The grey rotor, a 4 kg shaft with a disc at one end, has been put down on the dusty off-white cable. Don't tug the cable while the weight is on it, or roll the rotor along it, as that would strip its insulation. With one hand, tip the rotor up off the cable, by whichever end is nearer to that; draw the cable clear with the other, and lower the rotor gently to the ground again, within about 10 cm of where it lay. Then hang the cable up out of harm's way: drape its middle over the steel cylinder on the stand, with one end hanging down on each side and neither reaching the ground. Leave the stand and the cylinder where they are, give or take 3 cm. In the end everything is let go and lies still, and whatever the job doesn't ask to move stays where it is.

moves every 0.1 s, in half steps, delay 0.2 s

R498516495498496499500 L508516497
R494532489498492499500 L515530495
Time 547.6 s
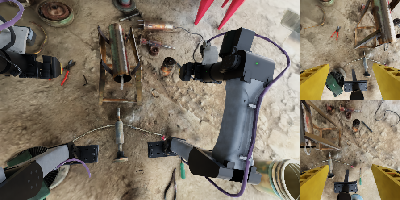C567 R561606325499589546600500502093 L423605314501588548600498503093

R487572473497480497494 L537568488499498504495
R479594460500470496494 L553588484502496505495
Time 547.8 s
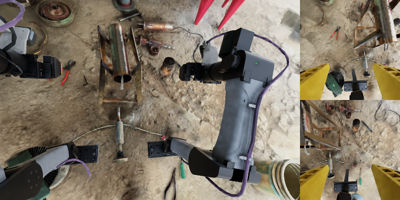C567 R561608324498589545600501503093 L423607314501588547600497503093

R473610453504462495492 L565606482506492507492
R470614461507456494495 L560610489510486508494
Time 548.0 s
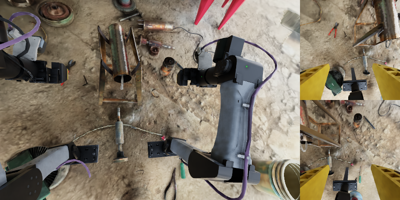C567 R560616321497592540600500506089 L427615312502590543600497501091

R468618466508454495493 L557614496512484509492
R468620471508452495495 L555616502514480509494
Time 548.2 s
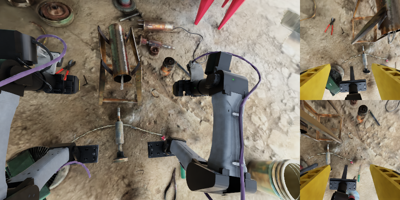C567 R558627315494593536599500515085 L434626309502592540600498499087

R468622471510452495492 L556614504514480508493
R466622470510450495494 L557614507515478506495
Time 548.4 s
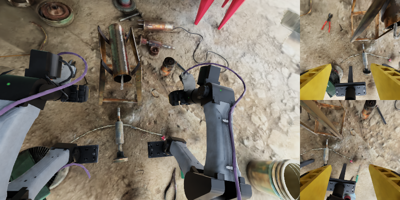C567 R557639310492594533597500524080 L440638306499593538600501499083

R464622471510448495492 L559614508518478505492
R464622471508448497495 L561618508516478504494
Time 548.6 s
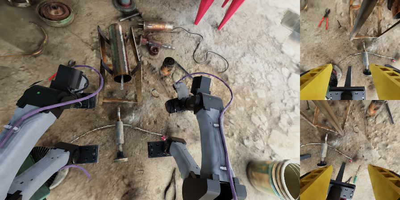C567 R555651306489595530594500534075 L446649304496593537600504499080

R465624474508448497493 L564624507514478503492
R465626474510450497495 L565624508514476503494
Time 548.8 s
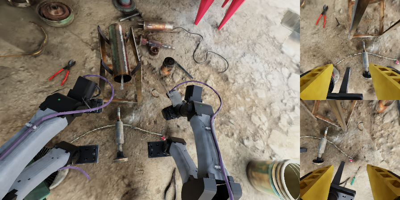C567 R552663301487595527589500545070 L451660302494593537600506501076

R465628474510450497492 L567624509515478501492
R465632474507450498495 L571624510515478499494
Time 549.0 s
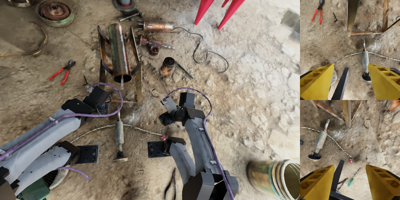C567 R551671298485596524585500552067 L455669300491593535600509502073

R466632483510452497492 L571626516516478498492
R466632493511452498495 L571628521516480498494
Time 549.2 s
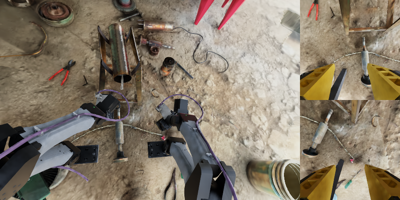C567 R548686291483597519577501564061 L462684298487593533599513504067

R467628513518454498495 L568628530516482498494
R468622539526456499500 L572620542517484496500
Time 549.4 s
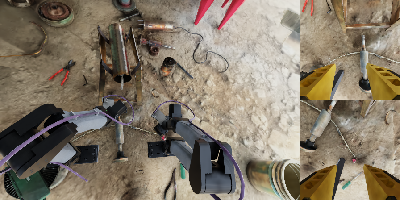C567 R545699285482598510568505573056 L467696297484593532599515506063

R468618567536458501500 L570612557518484492500
R466620579539458504500 L563610558515486495500
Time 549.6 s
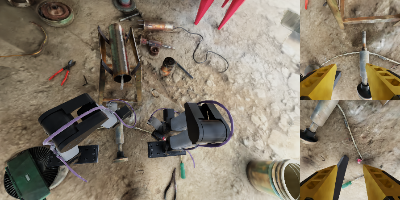C567 R543711278482598498560512579053 L470708297480593531598518509060

R466614583537462504500 L548606555511490498500
R465602581535466505500 L535602548507492503500
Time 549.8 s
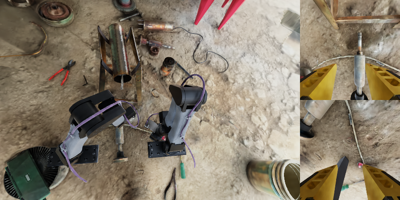C567 R541722277482598496551513585053 L476718300481593533598516512060

R470582557523472502500 L522584538505494504500
R479570528511476500500 L511570534504494506500
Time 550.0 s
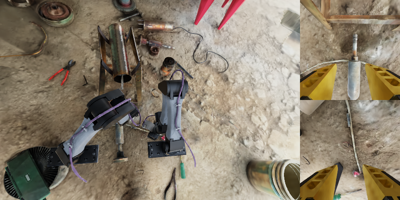C567 R539732282481598501542507590053 L481728305482592534598514514060

R488546508503482499500 L500546522502496507500
R495534496499486497500 L492532516501496509500
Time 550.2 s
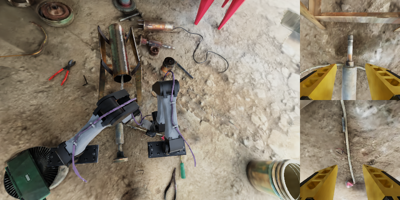C567 R537738286480598505537502593053 L483733307482592534598514515060

R500518489497490497500 L484518509501496509500
R502510484495494496500 L480510503501496509500
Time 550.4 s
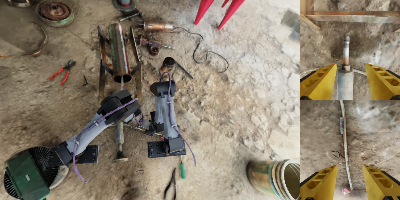C567 R535743289480598507532500595053 L486738309483592535598513515060

R503506482495496496500 L477508500500496511500
R505504482495496496500 L475508499500496511500
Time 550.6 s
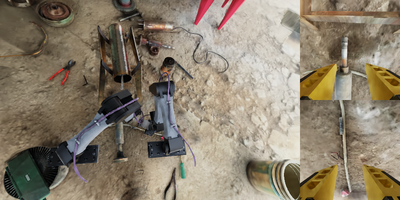C567 R535744289480598507531500595053 L487739310483592535598512515060

R505504482495496496500 L475508499500496511500
R505506481494498498500 L475508497498496510500
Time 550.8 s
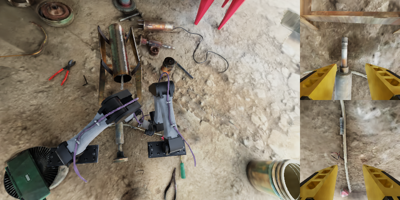C567 R534744289480598507530500595053 L487739310483592535598512515060

R505504482494498498500 L479506498499496508500
R505504487 L484502498498496506500
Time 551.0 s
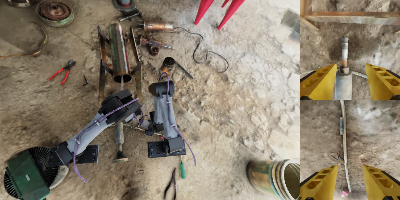C567 R534744289480598507530500595053 L486740310482592535598513516060

R502500494 L489500496
L491500495
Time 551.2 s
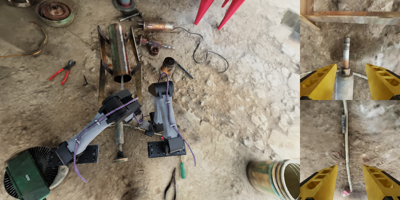C567 R535745288480598505530501595053 L485740311480591535598514517060

L496500494
L497500497
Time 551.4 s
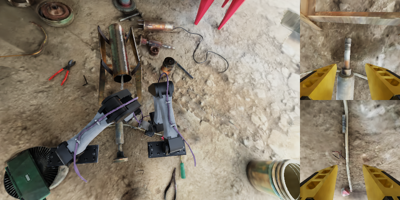C567 R535745288480598505529501596053 L484740311479591535597515518060

hold
hold
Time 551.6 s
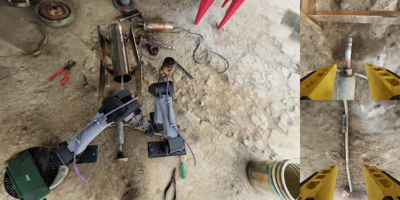C567 R535745288480598505529501596053 L484740310479591535597516518060

hold
R497504497 L496502499
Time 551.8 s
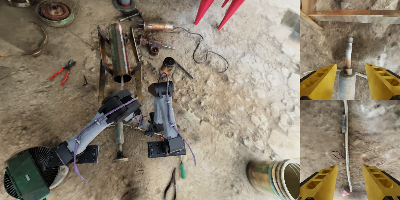C567 R535745288480598505529501596053 L484740310478591534597516518060

R495510496 L492506499
R493512495 L488508498
R491516501 L488512498
R489516506 L490516498
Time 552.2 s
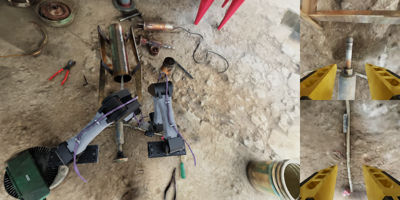C567 R535745286481598504528502596053 L483740310478591534597517518060

R490514509 L494514500
R489514506 L497516503
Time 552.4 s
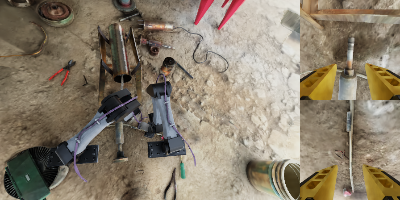C567 R534746285481598503527503596053 L482741310477591534597517519060

R489516506 L499516508
R489516506 L501516509
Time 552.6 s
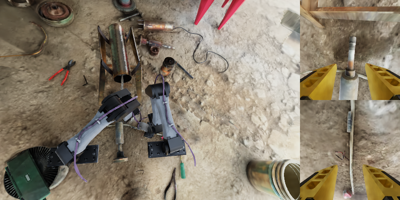C567 R534748285481598503527503596053 L481742310477591533596518519060

R490516509 L504516512503504497500
R489516511502506501500 L509514516504504495500
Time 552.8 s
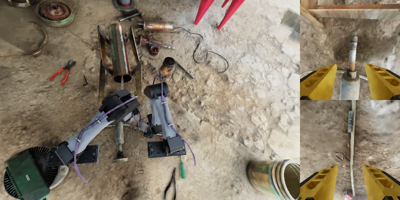C567 R533749284481598502526503596053 L480743309476591532596518520060

R489514511 L513512518504506495500
R491514507 L511512517504506495500
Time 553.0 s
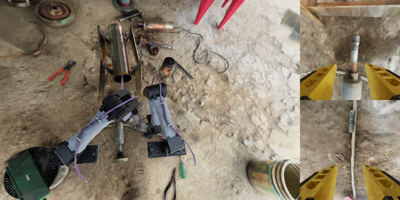C567 R533750284481598502527503596053 L479745310475592532596519520060

R494516504 L509514516504506495500
R494514504 L510514514504504495500
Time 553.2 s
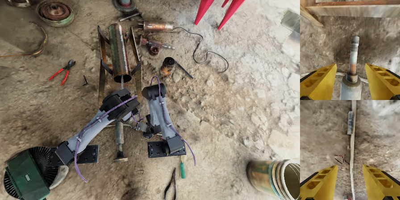C567 R532751285481598503526502596053 L479746310476591532596519520060

R495514509 L508516514504504495500
R494514510504504501500 L510516514504504495500
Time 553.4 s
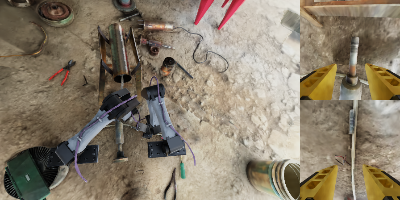C567 R532752284481598502527503596053 L479747311476591532596519520060

R494514510504504501500 L510514514504506495500
R495514509 L509514516504506495500
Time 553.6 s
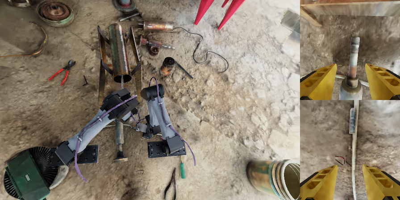C567 R532753284481598502527503596053 L479748311476591532596519520060

R495514509 L509514516504506495500
R494514510504504501500 L509514516504504495500
